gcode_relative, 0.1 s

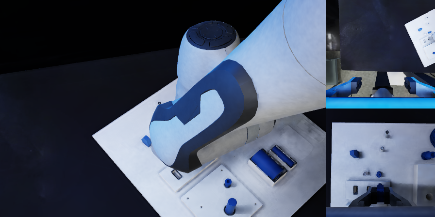R 498 -126 59, -1 1 -100, 47 -88 -1, 11. L 321 258 307, -4 0 -100, 0 -100 0, 78. Camera 128 27 750, 54 -13 -83, -23 -97 0

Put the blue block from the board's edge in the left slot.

T1 G91 G1 X-3.6 Y3.6 Z-0.8 A-0.2 B0.1 C-0.1 S0.0
